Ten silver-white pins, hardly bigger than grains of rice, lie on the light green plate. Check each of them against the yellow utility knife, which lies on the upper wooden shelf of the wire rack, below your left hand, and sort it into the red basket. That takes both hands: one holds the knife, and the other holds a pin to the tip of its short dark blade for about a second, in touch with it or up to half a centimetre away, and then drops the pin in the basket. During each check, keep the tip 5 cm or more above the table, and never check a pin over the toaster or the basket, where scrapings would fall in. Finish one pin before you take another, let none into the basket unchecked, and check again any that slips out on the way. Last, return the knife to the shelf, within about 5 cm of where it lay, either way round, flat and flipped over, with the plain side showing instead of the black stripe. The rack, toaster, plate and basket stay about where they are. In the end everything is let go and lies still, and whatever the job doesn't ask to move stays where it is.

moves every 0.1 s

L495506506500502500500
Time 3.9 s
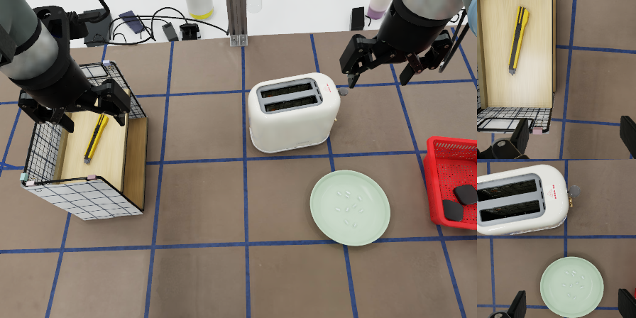C565 R554615340497600503600503503088 L431616323498600506599501511087

L481523521499506500500
L461546540497512500500
L441569555496518500500
L425585561495522500500
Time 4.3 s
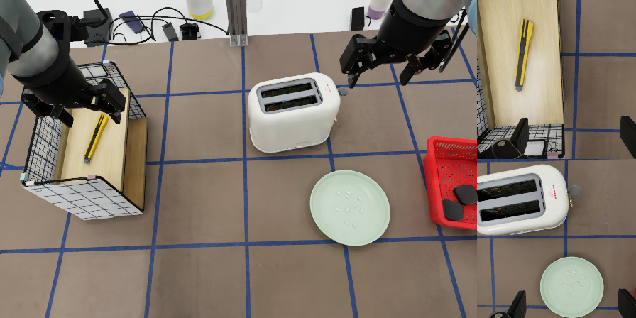C565 R554615340497600503600503503088 L423625332499600504600501502087

L438571548496518499500
L438570541496517499500
L451556530497514499500
L465540520498510499500
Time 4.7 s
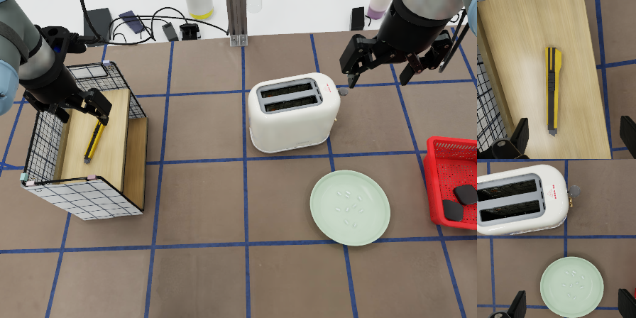C565 R554615340497600503600503503088 L409642342500600501599500487087

L477526512498506500500
L488514506499503500500
L494508503
L497504502
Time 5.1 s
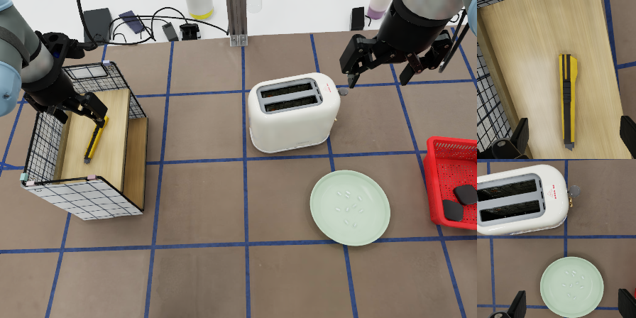C565 R554615340497600503600503503088 L405647344500600500599500484087

L498502501
hold
hold
hold
R500500500500500500460 L500502500500500500460
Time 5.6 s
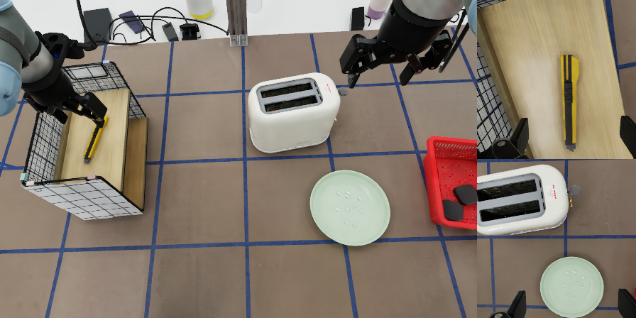C565 R554615340497600503600503503088 L404647345500600500599500484087

R500500500500500500460 L500503500500500500460
R500500500500500500460 L500503500500500500460
L500504500
R500500500500500500460 L500504500500500500460
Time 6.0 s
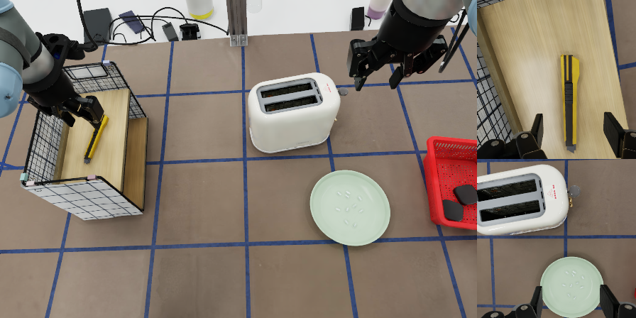C565 R554615340497600503600503503053 L404648345500600500599500484054

R500500500500500500460 L500504500500500500474
R500500500500500500469 L500504500500500500488
R500500500500500500469 L500504500500500500488
R500500500500500500481 L500504500500500500493
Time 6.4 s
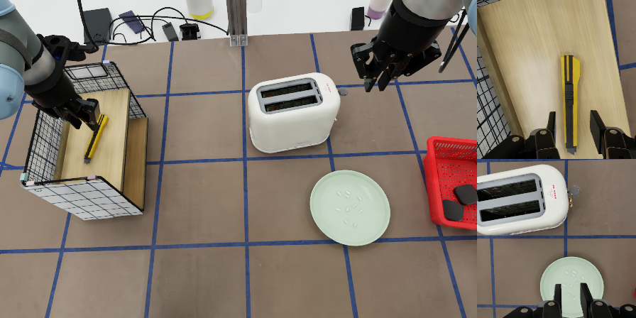C565 R554615340497600503600503503022 L404648345500600500599500484037

R500500500500500500495 L500504500
L500504500
L500505500
L500505500
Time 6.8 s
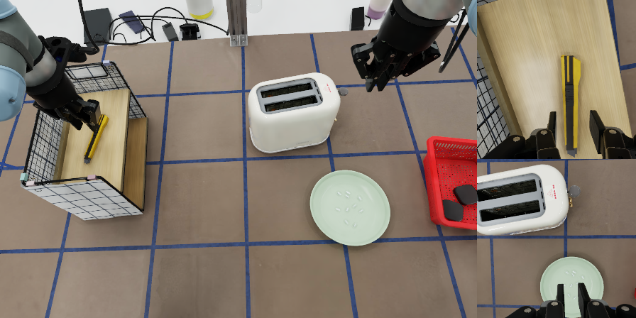C565 R554615340497600503600503503017 L404649345500600500599500484036

L500505500
L500504499
L500504499
L500504499
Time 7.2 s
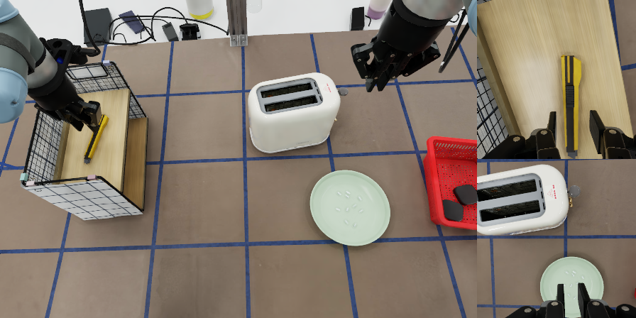C565 R554615340497600503600503503017 L404651345500600500599500484036

L501504500
L501504500
L501504500
L501504500
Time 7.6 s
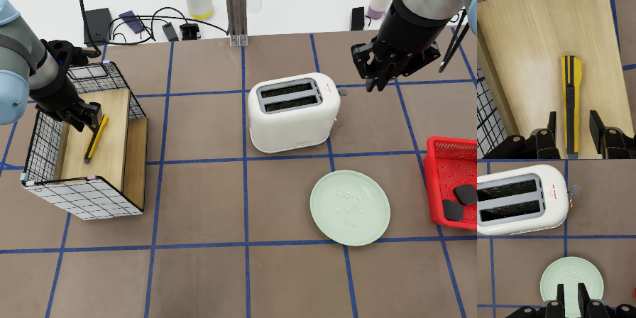C565 R554615340497600503600503503017 L404652345500600500599500484036

L500504500
L500505500
L500505500500499500500
L501505500
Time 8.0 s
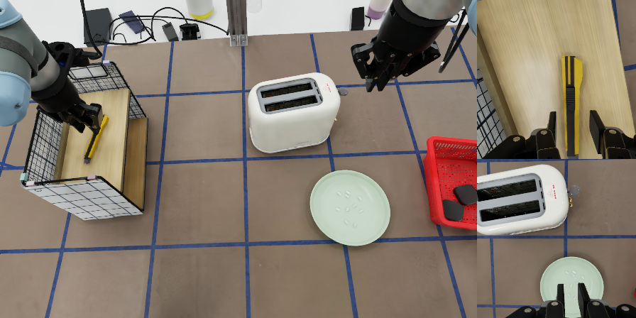C565 R554615340497600503600503503017 L404653345500600500599500484036

L501504500
L501504500
L501504500
L500504500
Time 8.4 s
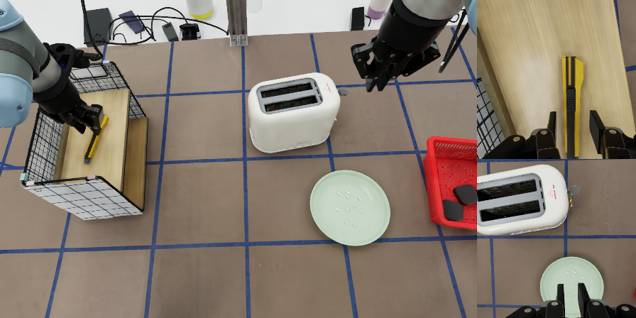C565 R554615340497600503600503503017 L404654345500600500599500484036

L500504500
L500504500
L501504499
L501504499
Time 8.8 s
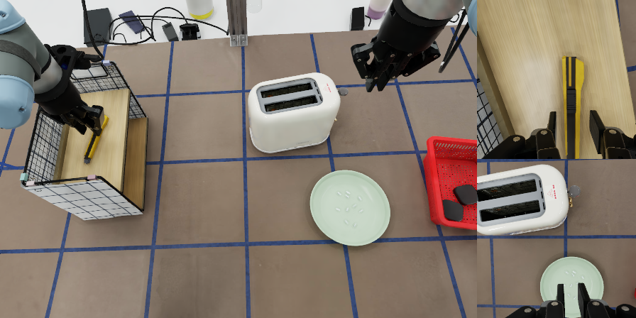C565 R554615340497600503600503503017 L404654345500600500599500484036

L501504499
L501504500
L500504500
L500504500
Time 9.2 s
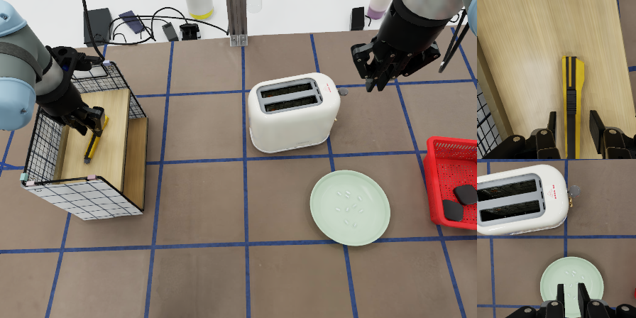C565 R554615340497600503600503503017 L404655344500600500599500484036

L500504500
L501505500
L501505500
L501505500
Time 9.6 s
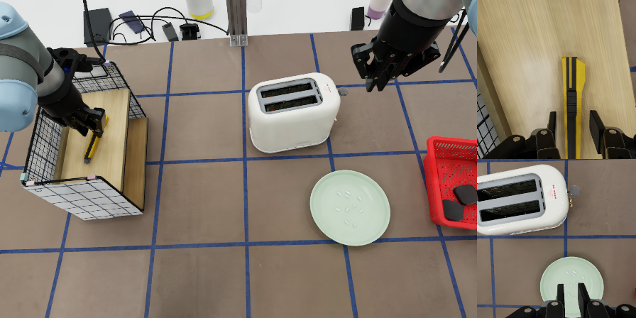C565 R554615340497600503600503503017 L404656344500600500599500484036

L501504500
L501504500
L501504500
L501504500
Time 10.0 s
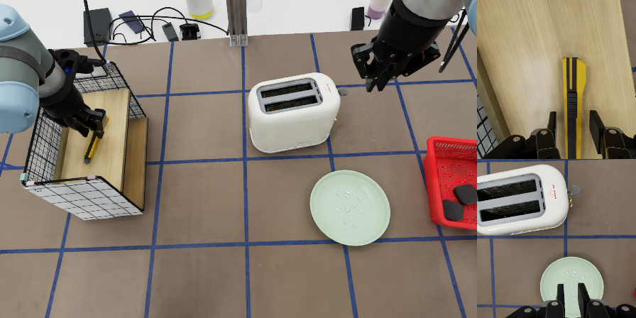C565 R554615340497600503600503503017 L404657344500600500599500484036

L501504500
L501504500
L501503500
L501504500
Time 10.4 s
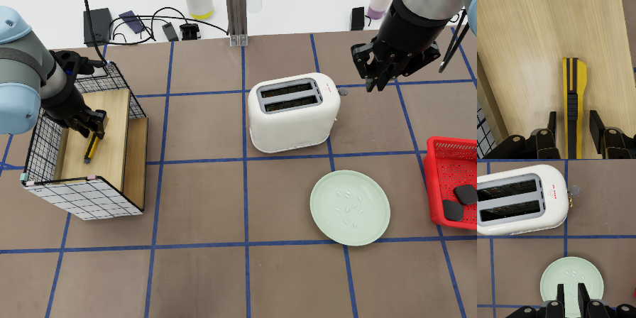C565 R554615340497600503600503503017 L404658344500600500599500484036

L501504500
L501504500
L501504500
L501504500
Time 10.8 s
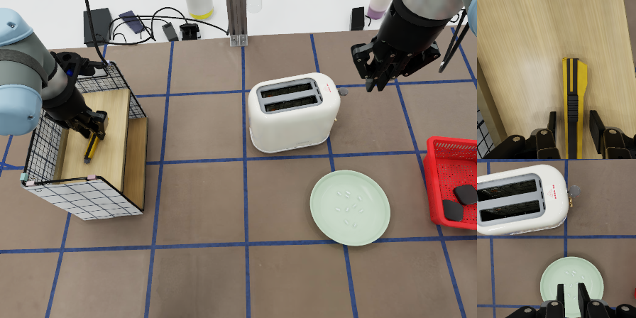C565 R554615340497600503600503503017 L404659345500600500599500484036

L501503500
L501503500
L501502500
L501502500
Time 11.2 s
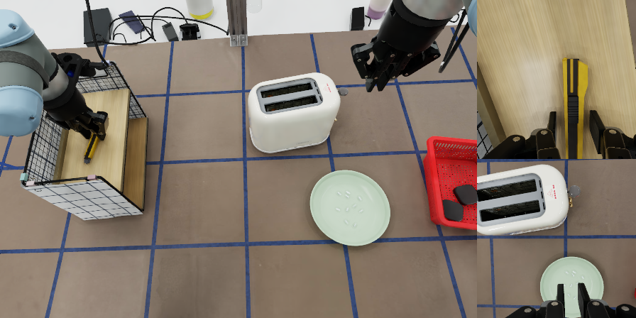C565 R554615340497600503600503503017 L404660345500600500599500484036

L501502500
L501502500
L501502500
L501502500
L501502499
L500502499
L500500500
hold
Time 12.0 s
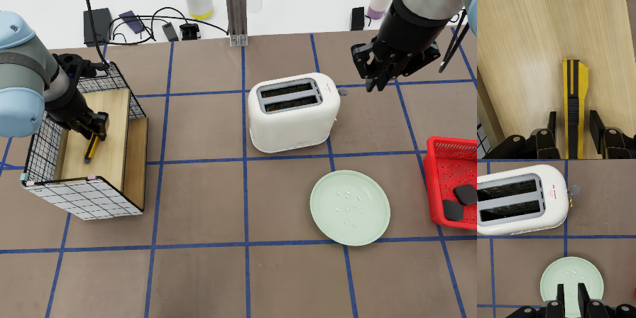C565 R554615340497600503600503503017 L404661345500600500599500484036

L500499500
L500498500
L500497499
L500496499
L500496500
L500496500500500500464
L500496501501500500464
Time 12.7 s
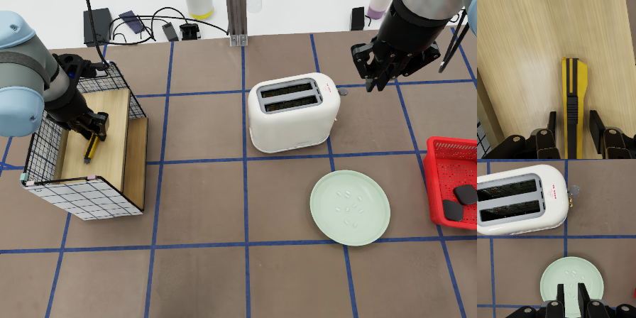C565 R554615340497600503600503503017 L404660344500600500599500484036

L500497501501500500464
L500497501
L500497501500500500474
L500498500500500500480
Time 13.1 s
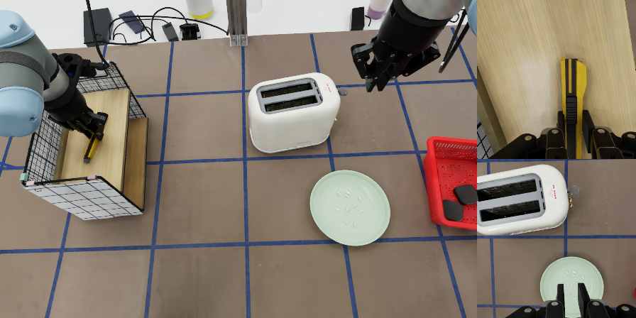C565 R554615340497600503600503503017 L404660344500600500599500484020

L500498500500500500480
L500498500500500500480
L500497500
L500497500
L500498500
L500498501
L505476501500497500490
L509454501500494500490
L522438501500486500490
L533428500500478500490
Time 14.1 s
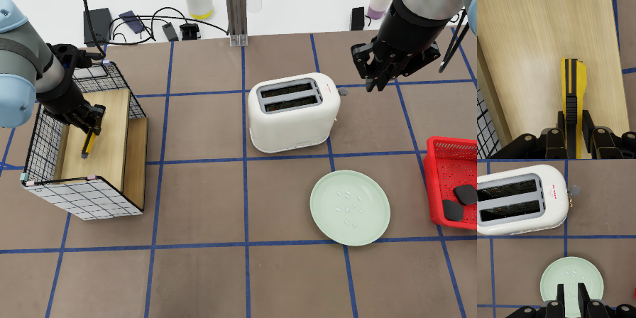C565 R554615340497600503600503503017 L406652345500600500599500490020

L529443500501481500490
L522460499501486500490
L513476499501492500490
L507487500500496500490
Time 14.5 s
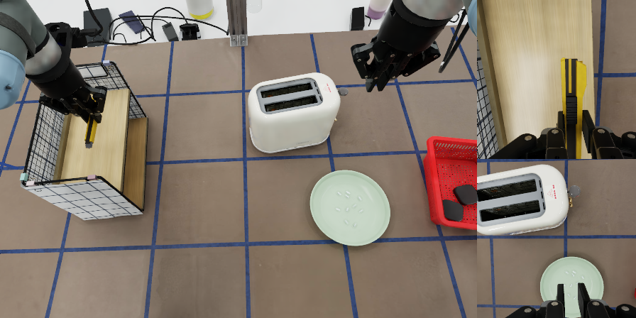C565 R554615340497600503600503503017 L412641344500600500600500502020

L504493500
L502496500
L501498500
hold
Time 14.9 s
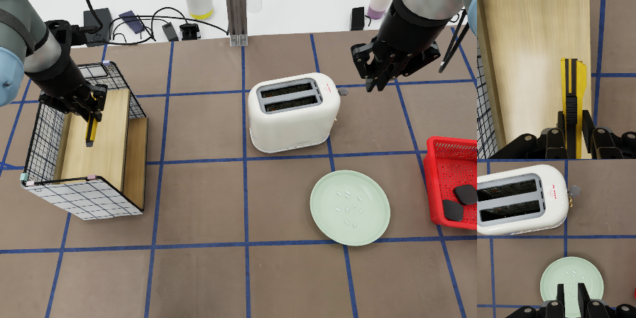C565 R554615340497600503600503503017 L413640344500600500600500504020

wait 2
L502500501
L507502502501498499490
L516506503501495498490
L526512504501492496490
L537518505501488495490
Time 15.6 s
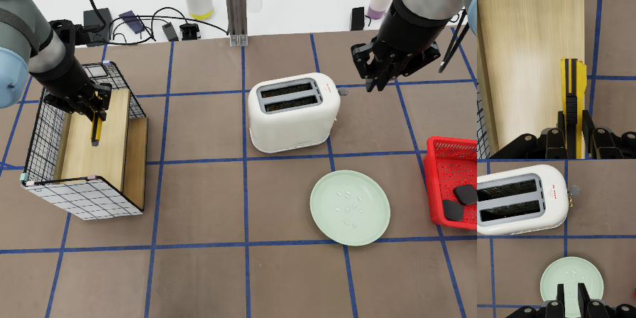C565 R554615340497600503600503503017 L415640345501600501600499507020

L548524505500485493490
L558528504500482492490
L568532503499479491490
L576535500499476489490
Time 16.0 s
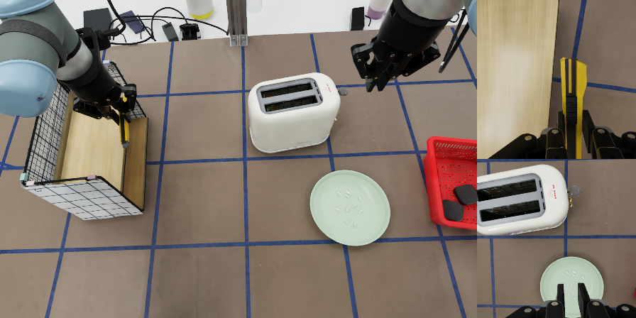C565 R554615340497600503600503503017 L429647346507600502597492522020

L583537497497474488490
L589538493496472487490
L593539488494471487490
L596539482492471487490
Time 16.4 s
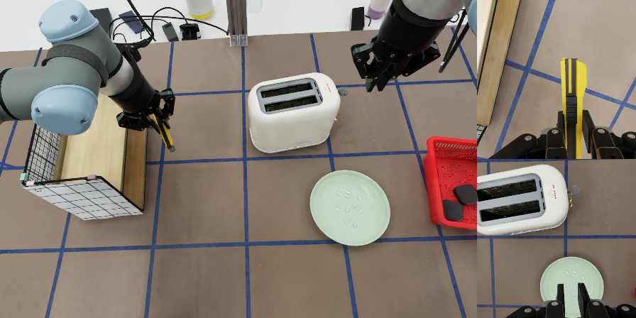C565 R554615340497600503600503503017 L450656345517598502588483544020

L598539477490470487490
L598539471489470487490
L596538466487470487490
L594536461485471487490
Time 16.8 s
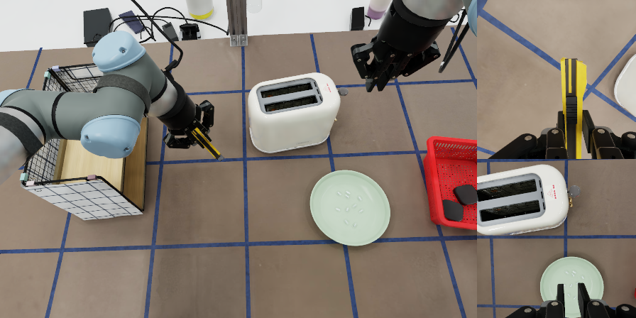C565 R554615340497600503600503503017 L473665339528596500572479566020

L590534457484472488490
L585532454483473489490
L579529452482475490490
L572527451482476491490
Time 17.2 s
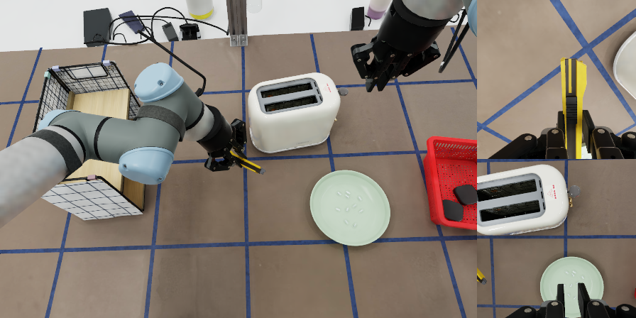C565 R554615340497600503600503503017 L494672329538592494553483583020

L565524451482479492490
L557521453483481494490
L549519457485484495490
L541516462487486496490
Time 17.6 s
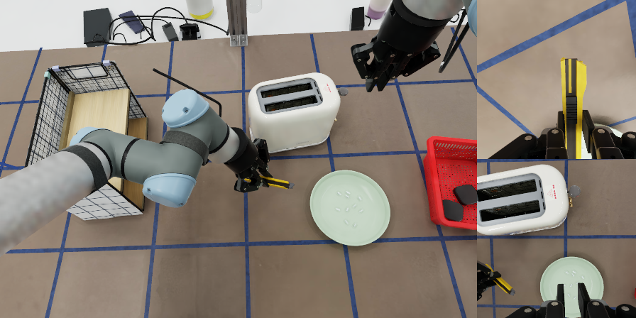C565 R554615340497600503600503503017 L509677318545589488538493592020

L532512469489489497490
L523509477492492498490
L514506485494495499490
L508504491497497499490
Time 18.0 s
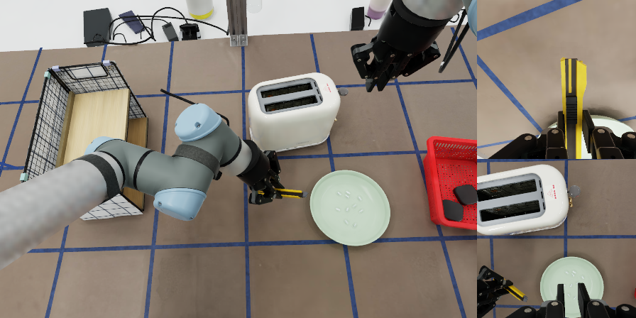C565 R554615340497600503600503503017 L515679312547587486531499595020

L504503495
L502502497
L501502499
hold
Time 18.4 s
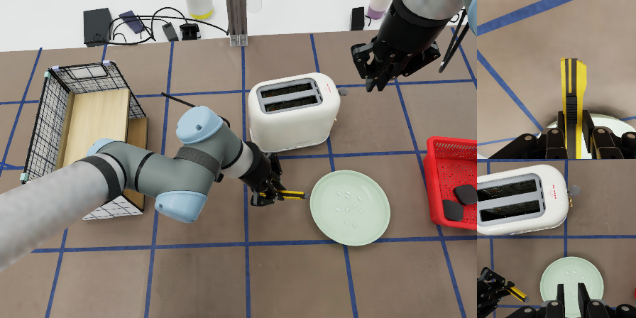C565 R554615340497600503600503503017 L516680311548587485530500595020

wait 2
R500505497
R499518489
R499538477499501499500
R498560462
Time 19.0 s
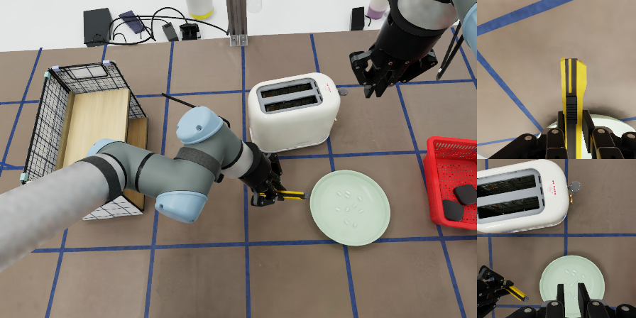C565 R554619338497600503600502503017 L516680311548587485530500595020

R497579446498501499500
R497593433498501498500
R497600423
R498598420498501498500
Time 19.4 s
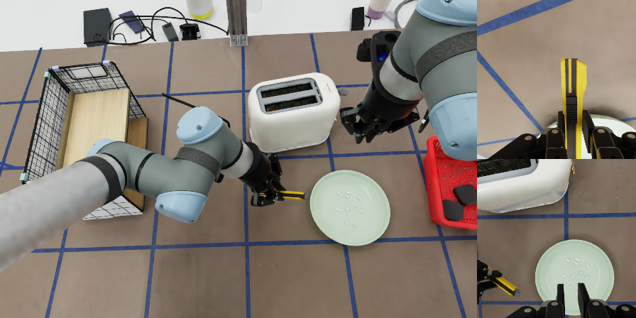C565 R553640323499600501600501502017 L516680311548587485530500595020

R499587425
R499567440
R500544459
R500526475
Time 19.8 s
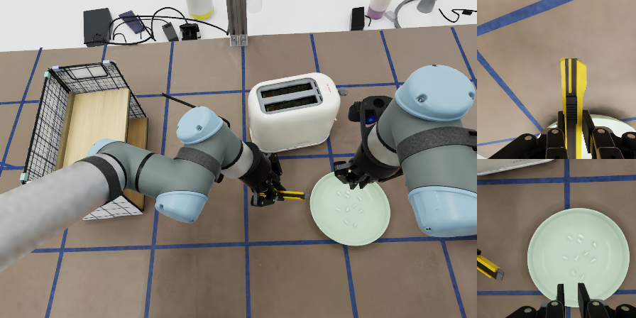C565 R553658308500600500600500501017 L516680311548587485530500595020

R500513487
R500506494
R500503497
hold
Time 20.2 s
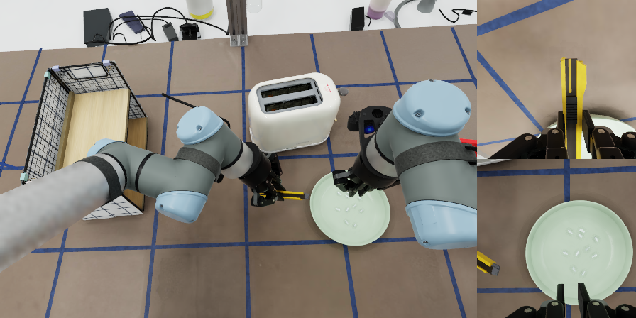C565 R553660306500600500600500501017 L516680311548587485530500595020

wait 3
R500507501
R500526503
R501551504
R501575501
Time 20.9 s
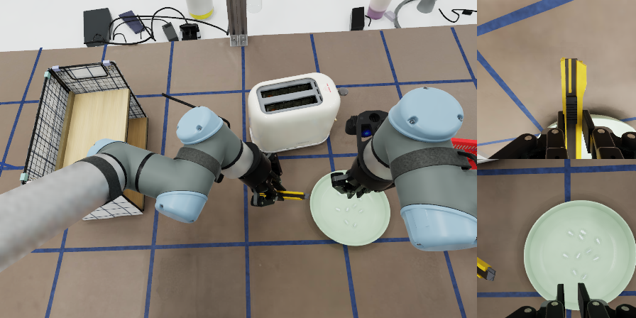C565 R553665306500600500600500501017 L516680311548587485530500595020

R502589497
R503589492
R502573489
R502550491
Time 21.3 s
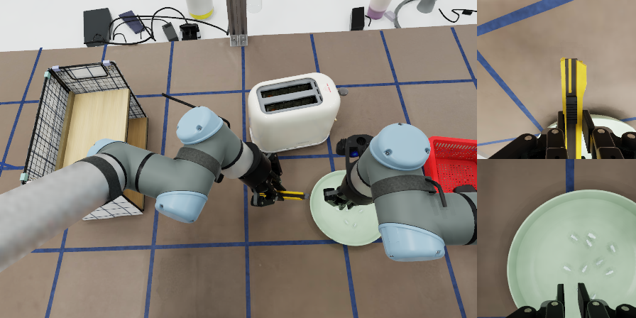C565 R553684305500600500600500501017 L516680311548587485530500595020

R501530493
R501516496
R501508498
R501504499
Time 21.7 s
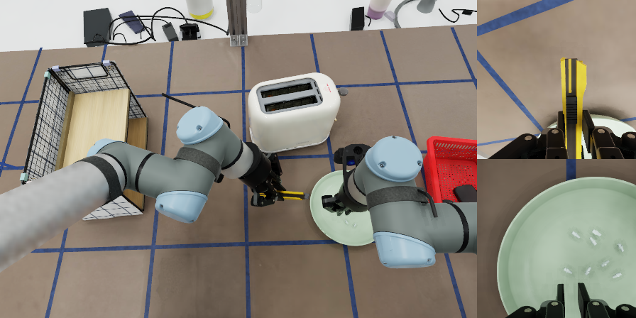C565 R553691304500600500600500501017 L516680311548587485530500595020

hold
hold
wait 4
R499501503
R499504504
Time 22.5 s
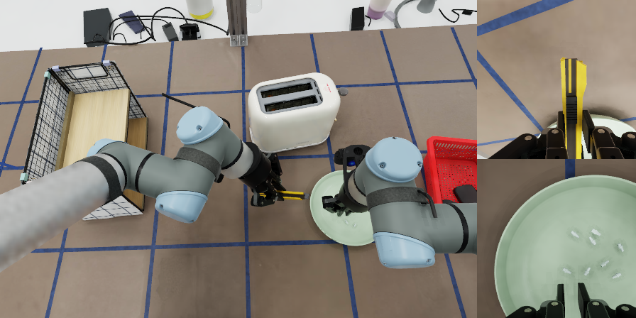C565 R554692304500600500600500501017 L516680311548587485530500595020

R499505506
R498506507
R498506507
R498506507
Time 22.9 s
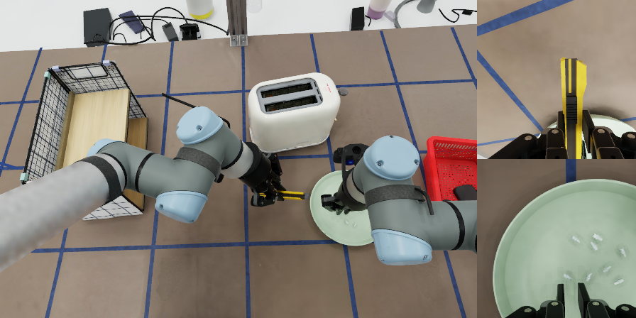C565 R553693305500600500600500501017 L516680311548587485530500595020

R498506507
R499505506
R499505506
R499503504
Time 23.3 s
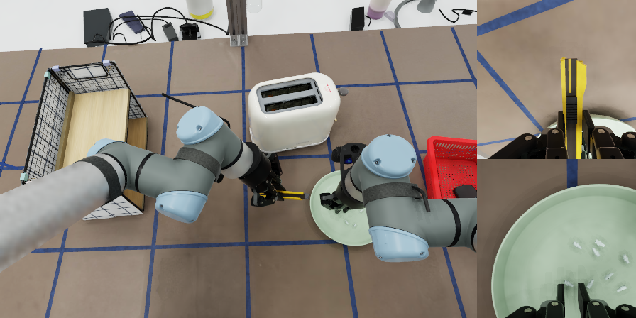C565 R553695306500600500600500501017 L516680311548587485530500595020

R499503503
R499503502
R499503502
R499504501
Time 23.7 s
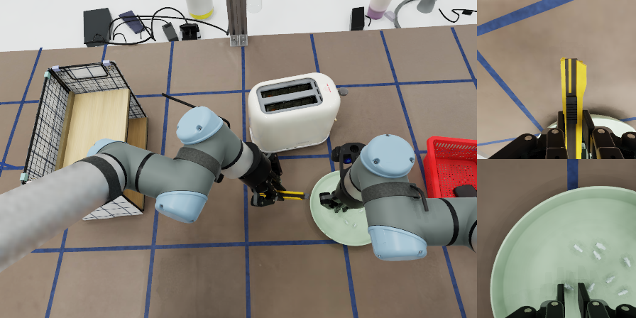C565 R553695307500600500600500501017 L516680311548587485530500595020

R499504501
R499504500
R499504500
R499504500
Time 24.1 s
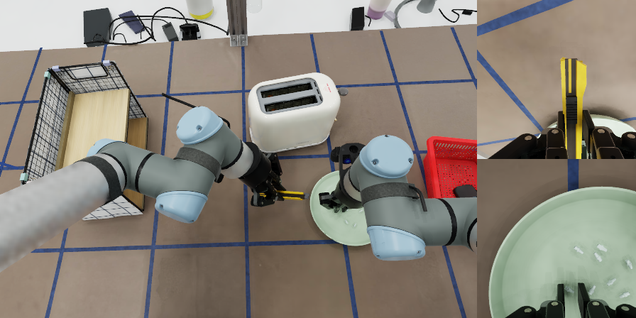C565 R553696307500600500600500501017 L516680311548587485530500595020

R500504500
R500504500
R500504500
R500504500
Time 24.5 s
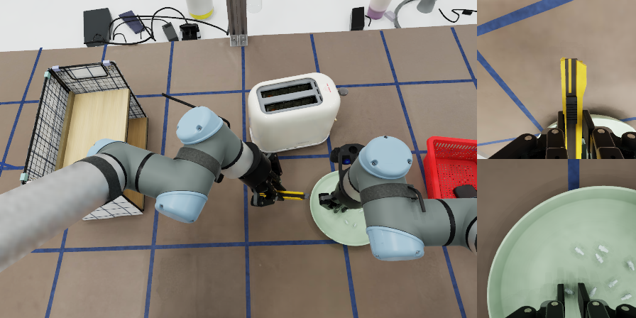C565 R553697307500600500600500501017 L516680311548587485530500595020

R500503500
R500502499
R500502499
R500501499
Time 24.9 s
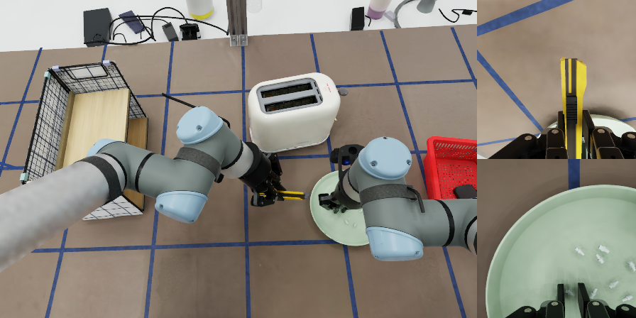C565 R553698307500600500600500501017 L516680311548587485530500595020

hold
hold
hold
R500501500
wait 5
R500500500
R500499500
R500499500500501500483
R500499500500501500483
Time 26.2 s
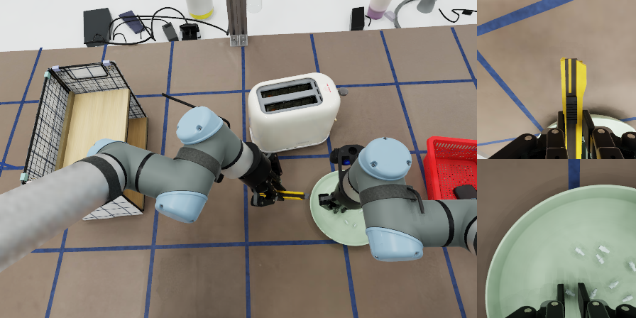C565 R553698307500600500600500501017 L516680311548587485530500595020

R500499500500501500483
hold
R500499500500500500491
R500499500500500500491
